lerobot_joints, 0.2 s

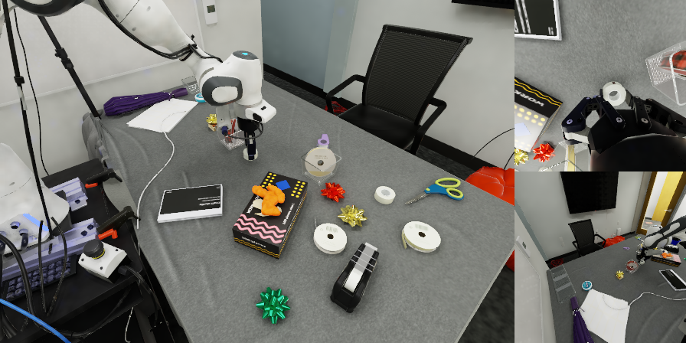R joints -2 42 -9 -102 12 143 9, 636 -107 39, -2 2 -100, 49 87 1, 53. Camera 258 -721 611, 40 61 -68, 81 -59 -5
{"j1.pos": -2.0, "j2.pos": 42.3, "j3.pos": -8.7, "j4.pos": -102.2, "j5.pos": 12.0, "j6.pos": 143.3, "j7.pos": 8.9, "grip.pos": 60}

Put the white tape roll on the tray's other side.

{"j1.pos": -1.6, "j2.pos": 45.4, "j3.pos": -9.0, "j4.pos": -100.4, "j5.pos": 12.3, "j6.pos": 145.9, "j7.pos": 10.2, "grip.pos": 14}
